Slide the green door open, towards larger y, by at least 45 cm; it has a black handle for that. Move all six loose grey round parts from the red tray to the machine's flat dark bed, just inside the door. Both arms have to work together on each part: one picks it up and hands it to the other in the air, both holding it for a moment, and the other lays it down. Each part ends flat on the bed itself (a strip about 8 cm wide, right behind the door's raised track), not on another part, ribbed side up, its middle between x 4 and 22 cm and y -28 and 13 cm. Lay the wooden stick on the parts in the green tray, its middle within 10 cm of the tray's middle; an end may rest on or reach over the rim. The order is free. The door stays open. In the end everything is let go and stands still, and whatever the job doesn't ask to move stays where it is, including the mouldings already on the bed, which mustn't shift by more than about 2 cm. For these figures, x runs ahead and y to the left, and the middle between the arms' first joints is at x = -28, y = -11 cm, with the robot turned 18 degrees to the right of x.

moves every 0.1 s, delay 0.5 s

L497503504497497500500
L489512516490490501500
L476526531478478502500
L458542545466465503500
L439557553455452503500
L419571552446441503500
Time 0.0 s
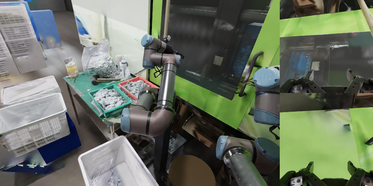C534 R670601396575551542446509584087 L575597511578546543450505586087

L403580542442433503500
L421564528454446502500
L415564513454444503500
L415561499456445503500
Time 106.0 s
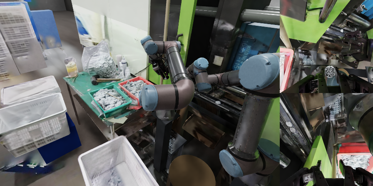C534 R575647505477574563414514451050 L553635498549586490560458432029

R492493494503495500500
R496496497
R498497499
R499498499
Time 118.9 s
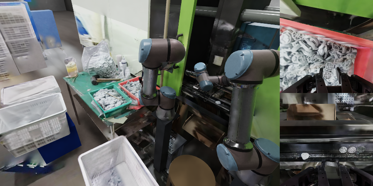C534 R638675516542584534437500578029 L513686542493600501580506440037

R504523511 L500512500
R504523511 L500510501
R504523511 L500509501
R504523511 L501507501
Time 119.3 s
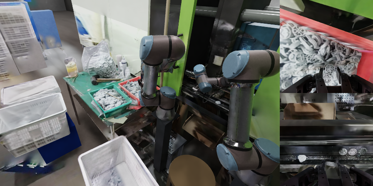C534 R639680518542584534437500578029 L513691542497600502585503447037

R504521510 L501505500
R504519509 L501503500
R504516507 L501502500500500500481
R504513506 L501501500500500500481
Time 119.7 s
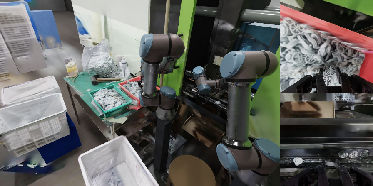C534 R639685521542584534437500578029 L513694542498600502585503448037

R504511504 L501500500500500500481
R504509503
R503506502 L500500501500500500490
R502504501 L500500500500500500490
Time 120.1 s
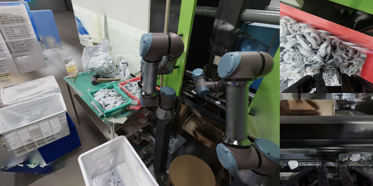C534 R640690523542584534437500578029 L513695542498600502585503448037

R501503501500500500514 L500497500500500500490
R501502501500500500508 L500494500
R501502500500500500508 L500488500
R501502500500500500508 L500483501
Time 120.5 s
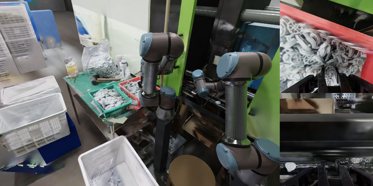C534 R641692524542584534437500578029 L513695542498600502585503448029

L500479501
L500477500
R499498499 L500476500
R497495498 L500475500
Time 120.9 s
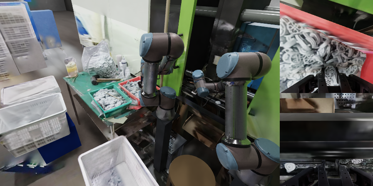C534 R641693524542584534437500578032 L513695542498600502585503448029

R495491496 L503477499500500498490
R493486494 L507478497500501497490
R493482492 L510479495499502496490
R494479491 L512480494499502495490
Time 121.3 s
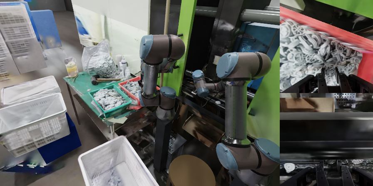C534 R641693524542584534437500578037 L513691542498600502585503448029

R495478490500500500512 L514481493499503495490
R496478489500500500512 L515482492499503494490
R497477489500500500512 L515482492499503494490
R497477489500500500512 L515482492499503494490
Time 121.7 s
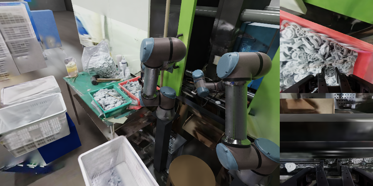C534 R640692524542584534437500578037 L514685542499600502585502448029

R497477489 L515482491499503494490
R497477489 L514482491499503494490
R498477489 L514482490499503495490
R498477489 L514482490499503495490
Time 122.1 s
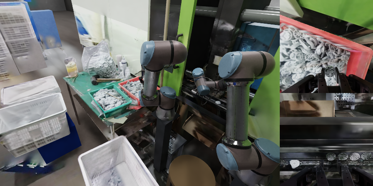C534 R639687522542584534437500578042 L517681540503600501584498446029

R498477489 L514482490499503495490
R498477489 L514482490499503495490
R498482491 L511486492499502496490
R498487493 L507490495500501497490
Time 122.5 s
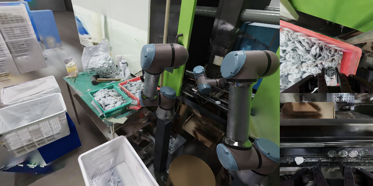C534 R639682519542584534437500578050 L520677538508600500583493444029

R498492496 L504494497
R499495497 L502496499
R499497498 L501497500
L500498500
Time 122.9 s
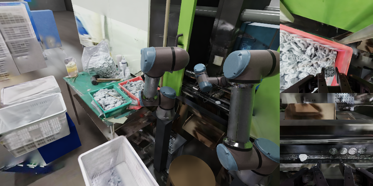C534 R639678517542584534437500578050 L523673536511599499581490443029

hold
hold
R500502501
R500502501
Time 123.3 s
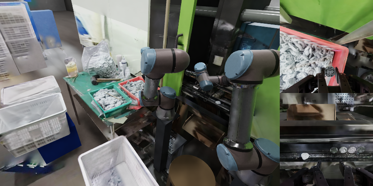C534 R638675515542584534437500578050 L525671534514599498580488442029

R500502501
R500502501
hold
hold
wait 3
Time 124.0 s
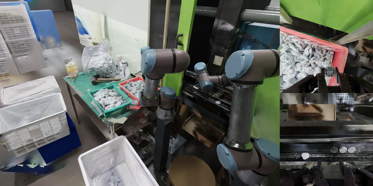C534 R638674515542584534437500578049 L525671534514599499580488442029

hold
L503498498500501499490
L509490493499502497490
L518478484499503493490
L529463473498505489490
L539450460498507485490
L547439448497508482490
L553432437498508479490
